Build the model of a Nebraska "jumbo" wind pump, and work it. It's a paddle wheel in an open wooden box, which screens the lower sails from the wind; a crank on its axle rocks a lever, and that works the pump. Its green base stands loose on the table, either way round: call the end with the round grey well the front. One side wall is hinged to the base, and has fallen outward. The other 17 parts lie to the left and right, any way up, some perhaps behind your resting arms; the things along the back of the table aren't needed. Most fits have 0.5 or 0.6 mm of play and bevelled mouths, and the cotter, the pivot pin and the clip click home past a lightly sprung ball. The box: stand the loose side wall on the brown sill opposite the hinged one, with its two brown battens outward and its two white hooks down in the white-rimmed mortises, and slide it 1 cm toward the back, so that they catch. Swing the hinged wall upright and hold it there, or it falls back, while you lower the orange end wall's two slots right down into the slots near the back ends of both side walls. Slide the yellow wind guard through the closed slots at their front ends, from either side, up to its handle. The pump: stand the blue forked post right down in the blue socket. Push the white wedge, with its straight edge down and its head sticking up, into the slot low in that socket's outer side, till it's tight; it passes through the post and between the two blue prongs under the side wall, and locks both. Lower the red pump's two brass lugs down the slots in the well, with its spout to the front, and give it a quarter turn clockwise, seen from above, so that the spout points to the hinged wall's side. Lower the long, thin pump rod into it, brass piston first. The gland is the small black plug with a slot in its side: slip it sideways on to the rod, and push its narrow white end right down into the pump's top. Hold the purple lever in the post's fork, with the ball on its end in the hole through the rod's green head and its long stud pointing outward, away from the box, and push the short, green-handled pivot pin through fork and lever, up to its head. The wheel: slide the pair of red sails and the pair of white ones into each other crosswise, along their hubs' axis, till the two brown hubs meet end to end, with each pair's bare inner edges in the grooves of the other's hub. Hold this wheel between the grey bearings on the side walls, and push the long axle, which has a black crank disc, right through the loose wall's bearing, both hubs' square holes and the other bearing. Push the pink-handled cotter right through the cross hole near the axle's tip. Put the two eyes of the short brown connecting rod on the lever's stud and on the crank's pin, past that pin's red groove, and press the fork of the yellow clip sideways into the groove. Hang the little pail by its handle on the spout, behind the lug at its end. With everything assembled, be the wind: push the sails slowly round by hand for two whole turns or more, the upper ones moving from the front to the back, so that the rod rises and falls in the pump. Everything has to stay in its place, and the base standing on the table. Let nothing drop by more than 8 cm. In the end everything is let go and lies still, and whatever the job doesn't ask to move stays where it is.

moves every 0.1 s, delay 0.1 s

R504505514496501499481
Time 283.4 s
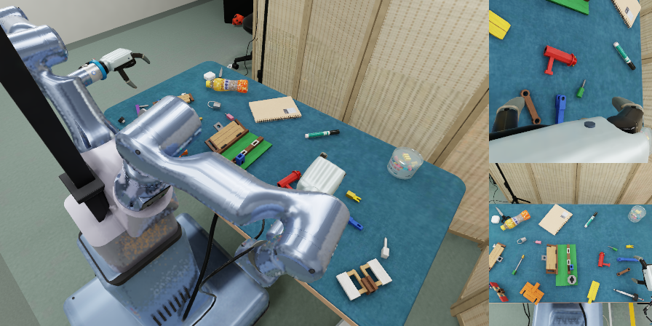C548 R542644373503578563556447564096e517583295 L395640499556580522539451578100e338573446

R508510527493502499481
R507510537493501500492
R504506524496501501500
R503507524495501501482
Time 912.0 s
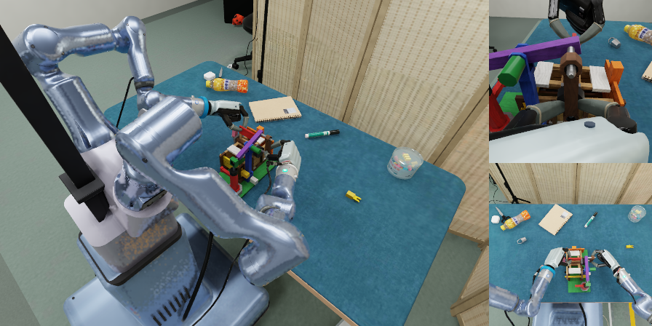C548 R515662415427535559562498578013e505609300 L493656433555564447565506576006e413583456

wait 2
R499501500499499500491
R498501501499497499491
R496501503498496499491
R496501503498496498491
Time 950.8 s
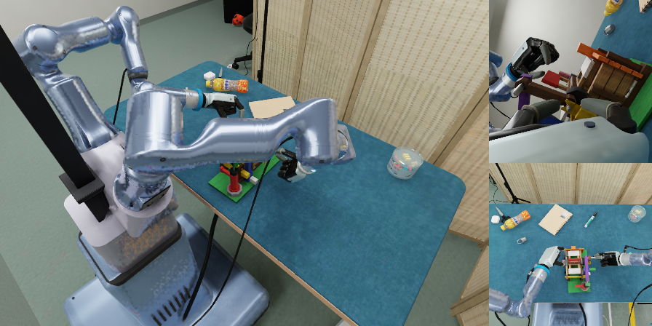C548 R522665415424498565525591532025e525580336 L489651437555564447565506576016e409578459

R508499499500505501500e493539471
R511499499500506501500e489545473
R515499499500507500500e484550477
R519500498500508500500e480554481
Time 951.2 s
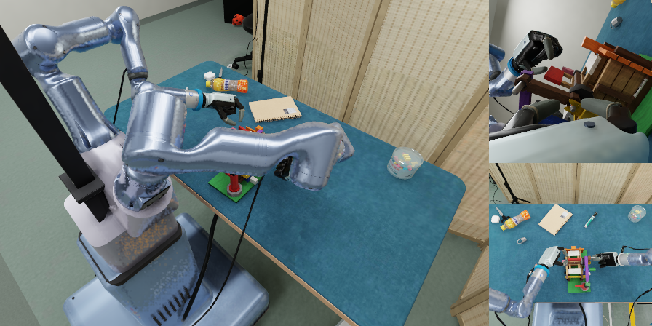C548 R517664416421497561522591534025e523590331 L489651437555564447565506576016e409578459

R523501496499510500500e475556487
R527502495498511500500e473554493
R530504493498513500500e477542494
R531505491497514501500e483531494
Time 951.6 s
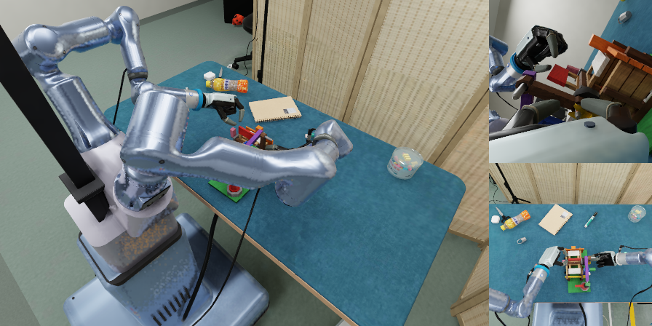C548 R516663418419496558522591536025e519599330 L489651437555564447565506576016e409578459

R530506490497514501500
R527505492498513501500
R524503494498512501500
R524503494498512501500
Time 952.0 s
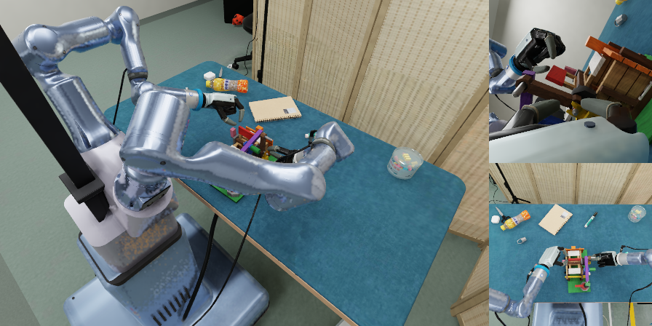C548 R517664417420496561522591535025e516604330 L489651437555564447565506576016e409578459

R525503494498511500500
R525503493498511500500
R518502496499508500500
R510501498499505500500
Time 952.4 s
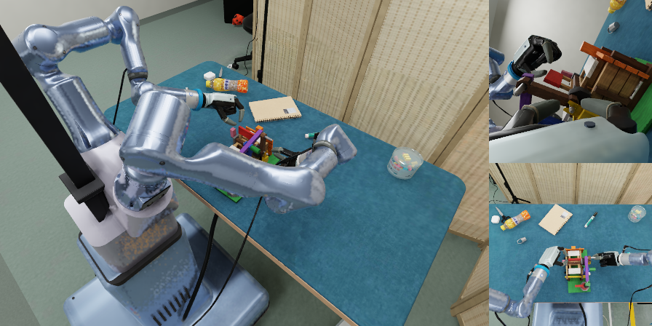C548 R522665415426497567525592531025e516605329 L489651437555564447565506576016e409578459

R506500499
R503500499
R502500500
hold
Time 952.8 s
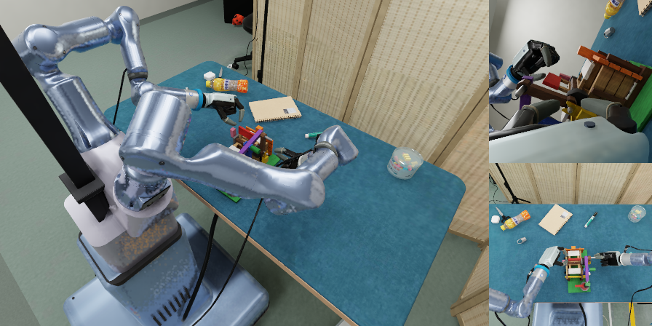C548 R523665415427497568525592531025e516605328 L489651437555564447565506576016e409578459

hold
hold
R504498494502498493500
R507497489504495485500
R510497485504495482500
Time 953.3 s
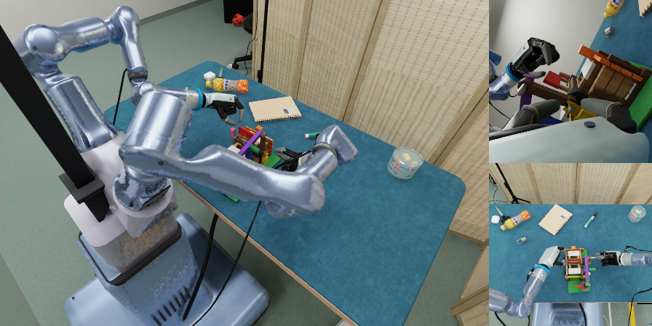C548 R524664413424503565533588534025e515605324 L489651437555564447565506576016e409578459

R510497485503495482500
R509497485504495482500
R509497486504494481500
R509497485504494481500
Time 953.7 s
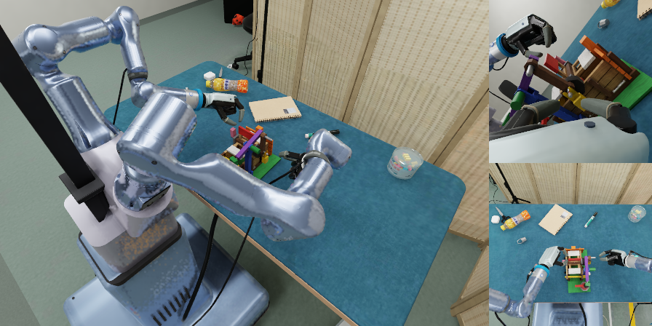C548 R528662408422519560551575542025e513606313 L489651437555564447565506576016e409578459

R509496486504495482500
R509497485504495482500
R509497485504495482500
R509497486504495482500
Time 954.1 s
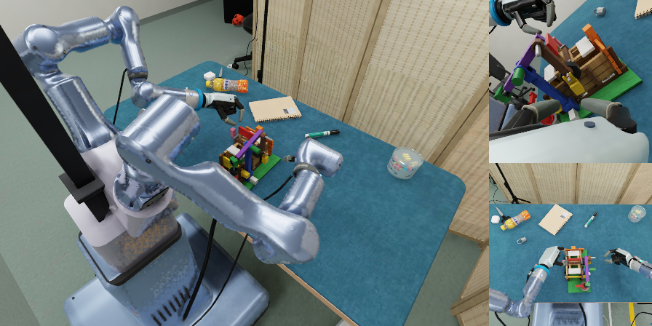C548 R532660402425536556565556551025e508607304 L489651437555564447565506576016e409578459

R508497486504495482500
R507497486504495482500
R508497486504495482500
R508496487504495483500
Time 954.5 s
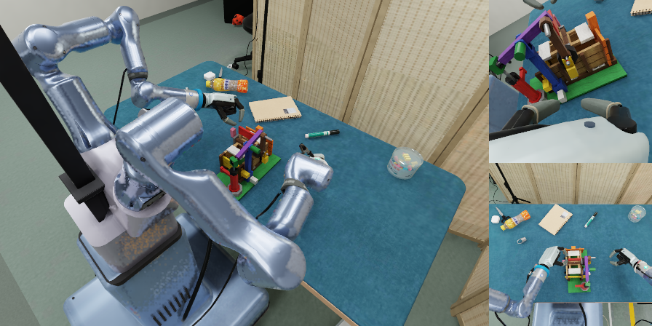C548 R535658396434554552573532560025e501609294 L489651437555564447565506576016e409578459

R507496487504495483500
R507496487505495483500
R507496487505495483500
R507496486505495483500
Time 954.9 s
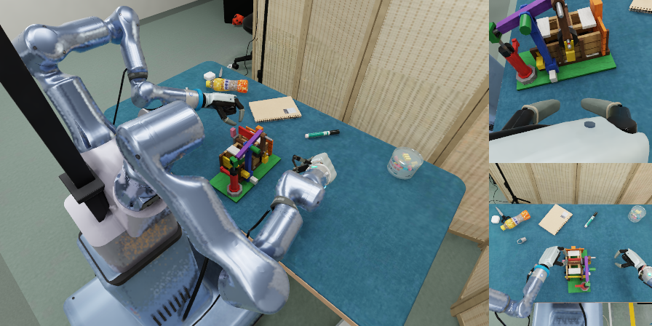C548 R538657392443565550573512567025e496607288 L489651437555564447565506576016e409578459

R508495486505495483500
R509496486505496483500
R509497485504496483500
R508497485504495483500
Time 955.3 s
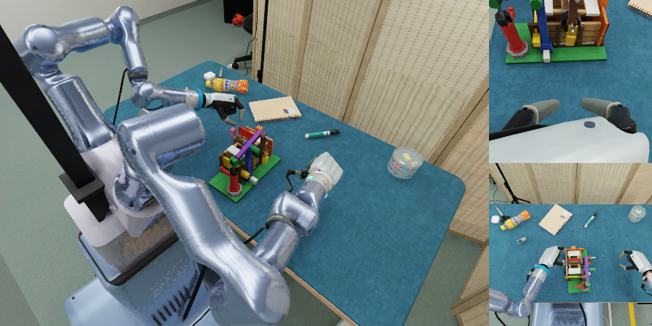C548 R541655386459575552567487573025e497598281 L489651437555564447565506576016e409578459

R509496485503494482500
R507496487503494483500
R506497490503495485500
R505499492502496488500
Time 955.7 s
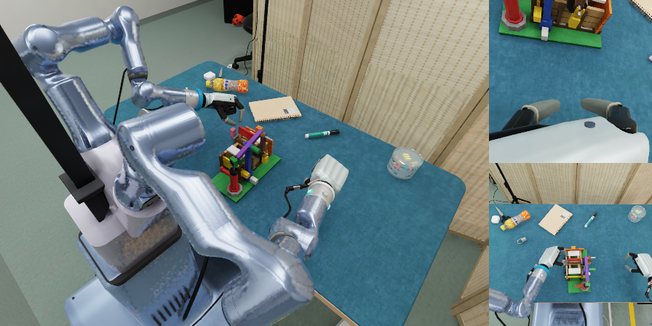C548 R544653381472580552558471576025e500591280 L489651437555564447565506576016e409578459

R502499496502498494500
R501499497502498495500
R502499496502498493500
R504499494501498492500
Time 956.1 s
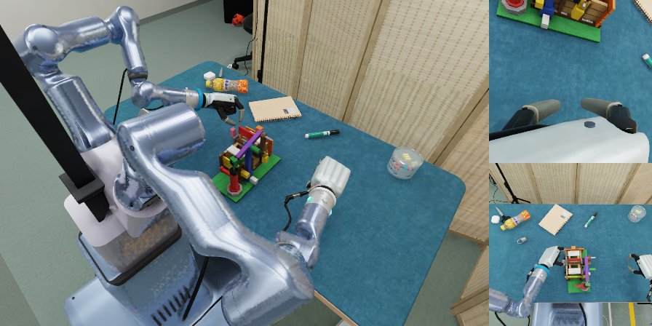C548 R545653379479582554552462577025e500592280 L489651437555564447565506576017e409578459

R503498494502497492500
R503499495501498493500
R501500498500499497500
R499500500
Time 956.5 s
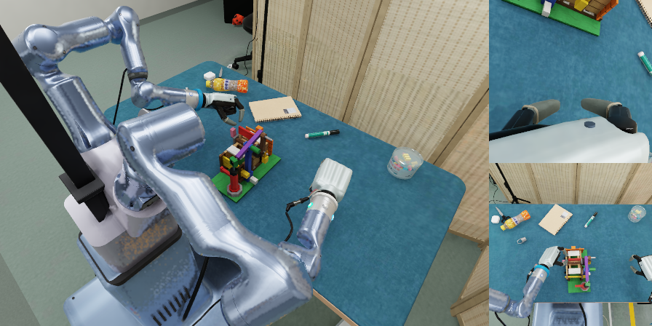C548 R546652377484582554547458577025e500593280 L489651437555564447565506576017e409578459

hold
hold
L496500514501498503507
L491499528503496505507
L491497531504495505505
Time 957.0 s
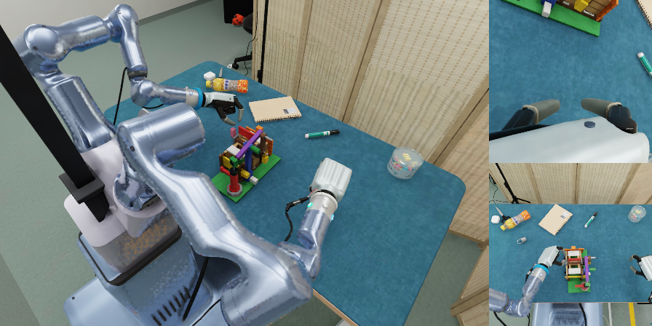C548 R546652377484582555547458577025e500593280 L487651444554568451562507578020e407575460

L491501529504495505508
L490505531504495506508
L488507535504494507505
L493504523503496504500
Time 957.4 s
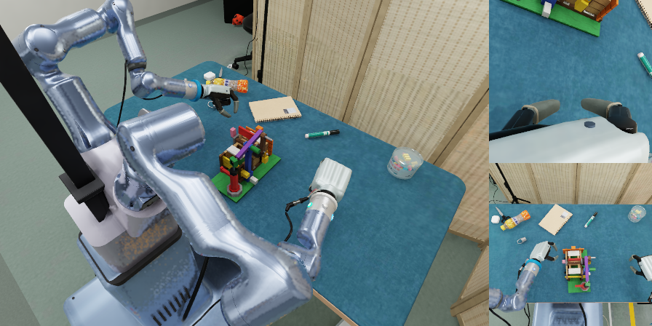C548 R546652377484582555547458577025e500593280 L483653456552574458556508583024e406570461

L493504523503496504508
L491507528504496506508
L489508536505494507505
L494505522503496504500e495499502
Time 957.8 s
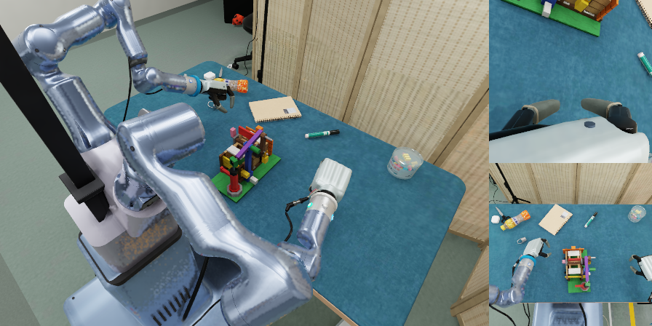C548 R546652377484582555547458577025e500593280 L479656465548580464550508586029e405568461

L494505522502497504508e494500502
L490509528502495505508
L487510536504493506505
L492507523503496504500
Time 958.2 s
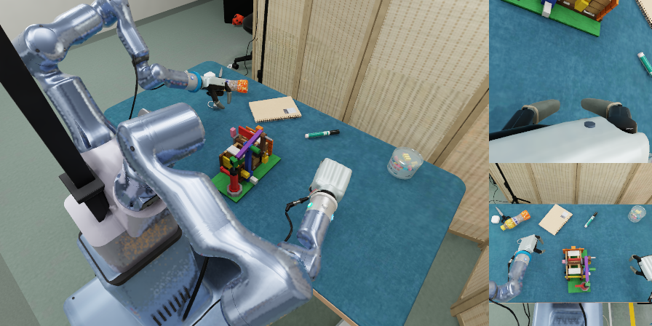C548 R546652377484582554547458577025e500593280 L476659476545584470544508589033e404567461

L493507522503497504507
L492509527503496506507
L489511533504494507506
L495507519502496504500
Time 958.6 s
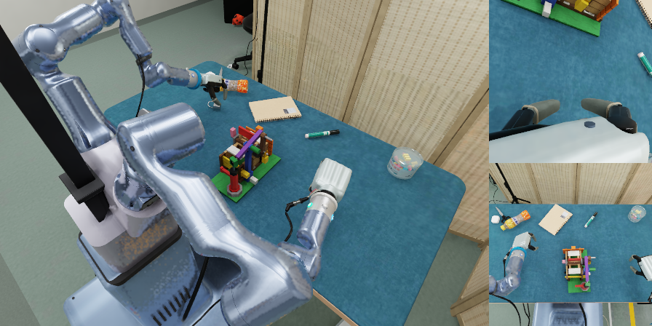C548 R546652377484582554547458577025e500593280 L472662487540589477538506592037e404567461

L494508519502497503505
L492511526503496505500
L488513533504494507500
L493509519502496504500
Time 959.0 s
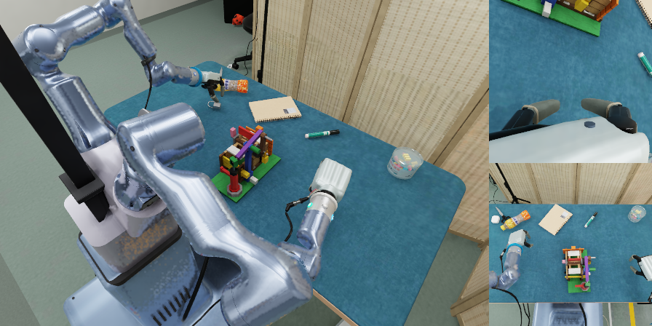C548 R546652377484582554547458577025e500593280 L468666499534593484531505595039e406569460

L496509518502497503500
L492513525503496505500
L490513530503495506500
L494510519502497504500
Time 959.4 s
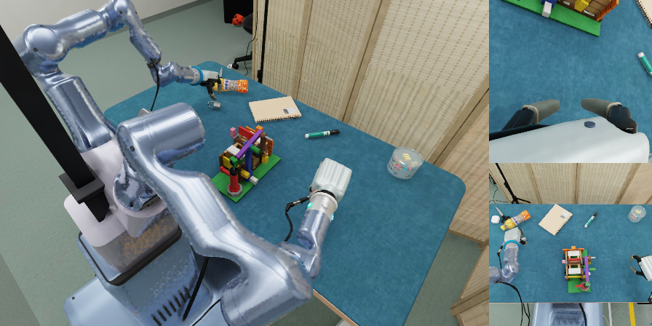C548 R546652377484582554547458577025e500593280 L464670508529595489526503596039e408572460

L497509514501497503500
L497511512501498503500
L497510512501498502500e501514498
L497509509501498502500
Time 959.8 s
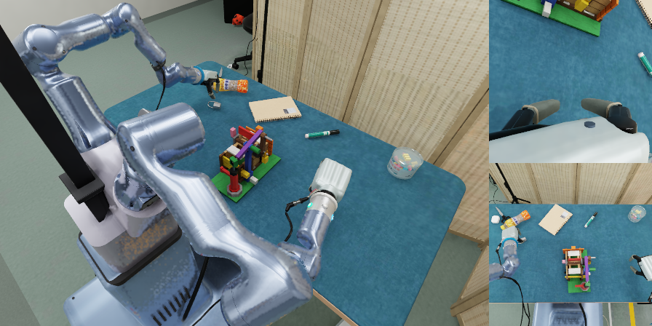C548 R546652377484582554547458577025e500593280 L463673514526596492524502597039e410576459

L496508508
L498507505501499501500
L497506505501499502500
L498506505
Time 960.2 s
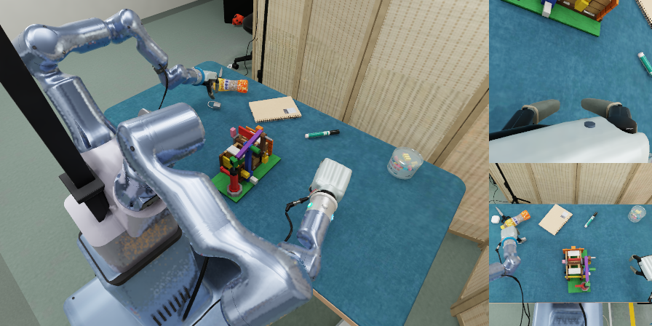C548 R546652377484582554547458577025e500593280 L462676516524597494521501598039e410580458

L498505505500498501500
L498505505
L499504502
hold
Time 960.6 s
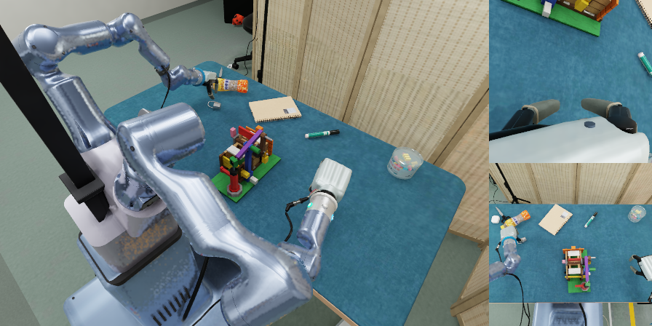C548 R546652377484582554547458577025e500593280 L461677518523597494520501598039e411582457

L499502499
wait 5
L500510500501500501500
L500518500
L501522497
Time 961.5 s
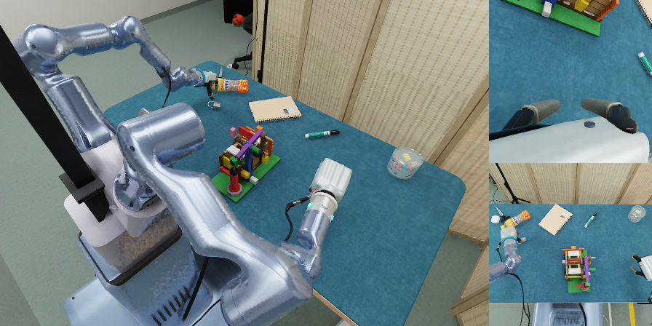C548 R546652377484582554547458577025e500593280 L461681519523597495519500598039e411585456

L501516498
L501512499
L502510499
L502509499
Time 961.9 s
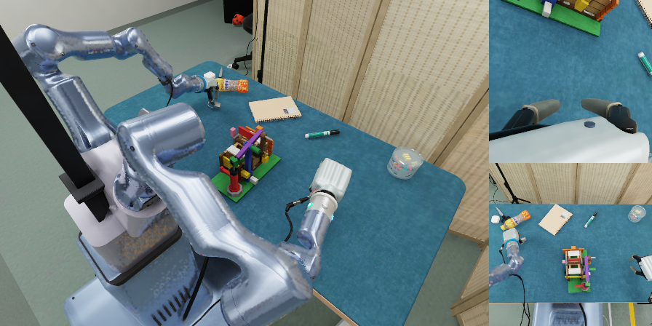C548 R546652377484582554547458577025e500593280 L462686519523597495519500598039e412591453

L502508499
L501508499
L501508499
L501508498
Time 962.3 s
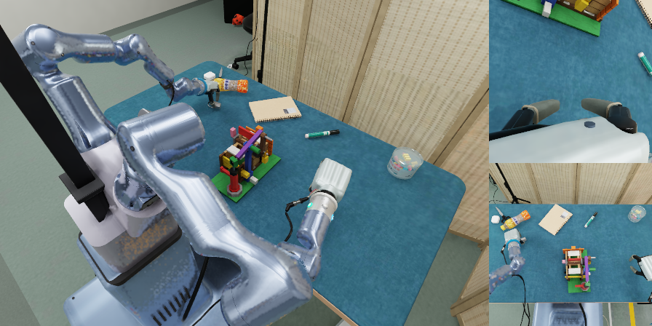C548 R546652377484582554547458577025e500593280 L462689518523597495520500598039e413594452

L501505499
L500503499
hold
hold
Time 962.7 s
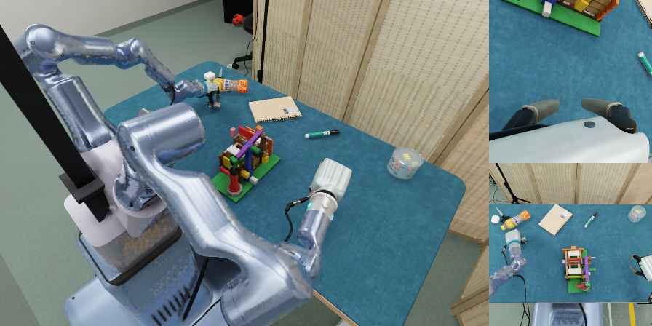C548 R546652377484582554547458577025e500593280 L462690518522597495520500598039e413596451

hold
hold
L501499500500500500460
L501499500500500500460
L501500500500500500476
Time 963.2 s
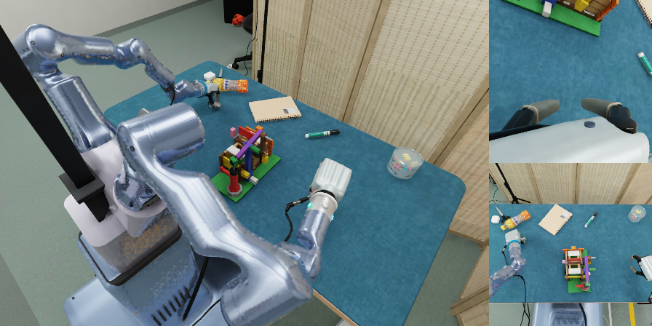C548 R546652377484582554547458577025e500593280 L462690518522597495520501598029e413596451

L501500500500500500476
L501500500500500500476
L501484499
L501469500
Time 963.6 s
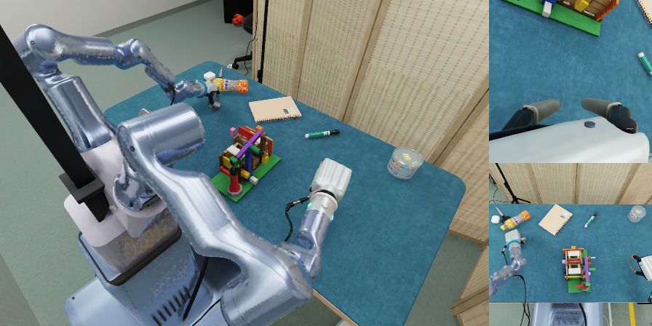C548 R546652377484582554547458577025e500593280 L462689517522597494520502598029e413594452

L501473505
L500487506
hold
hold
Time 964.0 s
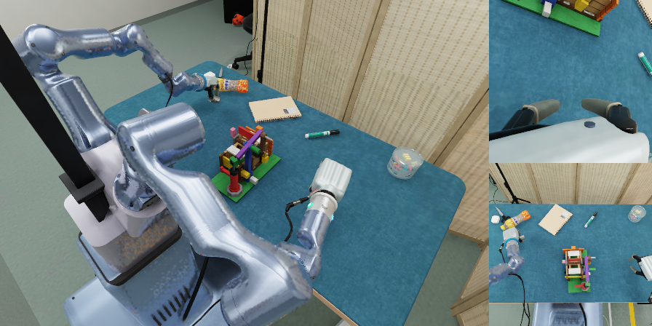C548 R546652377484582554547458577025e499594280 L462683518522597495520501598029e412588455

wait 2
Re489511497
Re479520496
R502502499
R502501499
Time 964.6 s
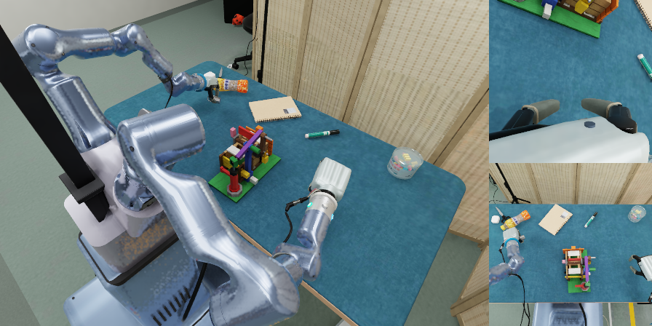C548 R545653378484583554546458578025e496596279 L462683518522597495520501598029e412588455

R503499499
R502499500
hold
hold
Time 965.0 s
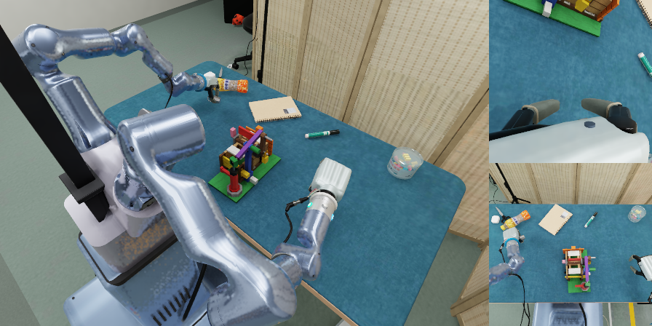C548 R546652377484582554547458578026e495597279 L462683518522597495520501598029e412587455

hold
hold
hold
hold
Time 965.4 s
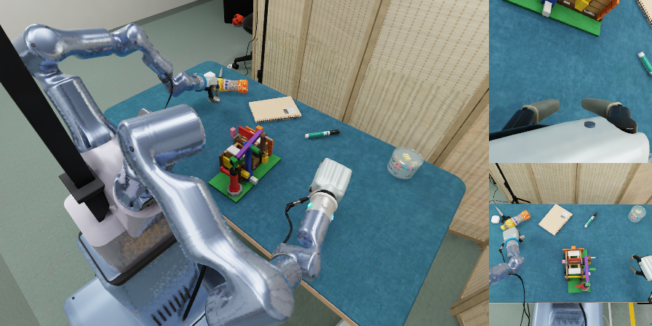C548 R546652377484582554547458578026e495598279 L462683518522597495520501598029e412586455

L497489485497493499490
L494478469494486498490
L496477464493484498490
L495482467493485498490
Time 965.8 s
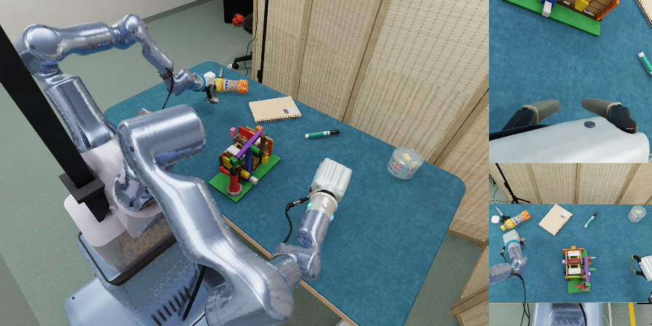C548 R546652377484582554547458578026e495598279 L460676507526596491501509600029e414579456

L496490477495490498490
L496492477495489498490
L495491471494485498490
L498494476495490499490
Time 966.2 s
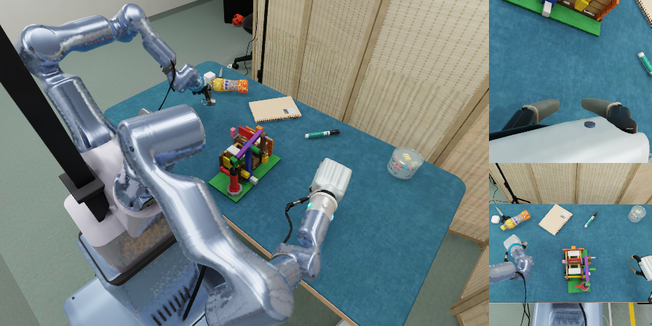C548 R546652377484582554547458578026e495598279 L458673497531594489485516598029e416575455

L498494476495490498490
L496492471494485498490
L498495477495490499490
L499495478495490498490
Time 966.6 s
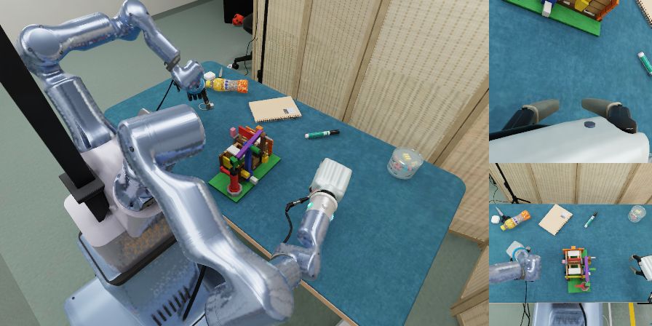C548 R546652377484582554547458578026e495598279 L458670488535593487471524593029e419572454

L496495471493486498490
L498494464492484498490
L499494466492483498490
L499495466492483498490
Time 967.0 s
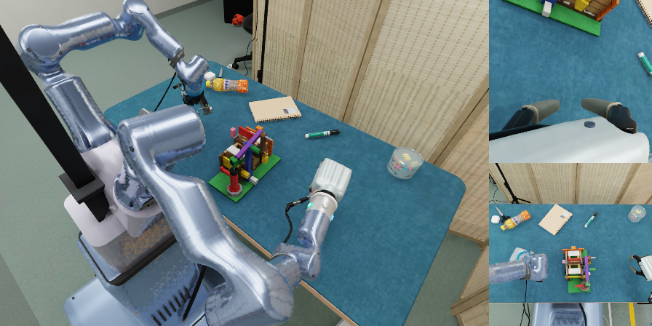C548 R546652377484582554547458578026e495598279 L457668475542590487452534581029e421571452

L499495467492483497490
L499496467491483497490
L500497468491483498490
L501497469492483498490
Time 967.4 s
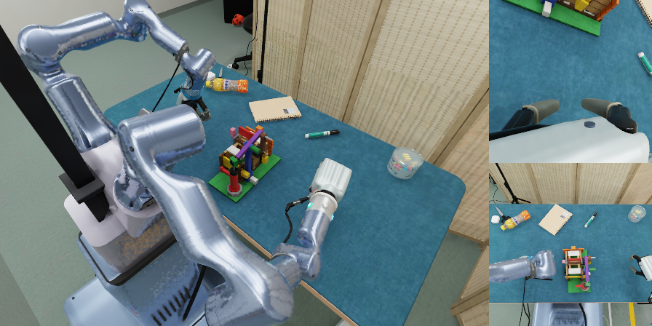C548 R546652377484582554547458578026e495598279 L457666463549586488436545561029e423571451

L501497469492483497490
L501497470491483497490
L502498471491483498490
L502499472491483498490
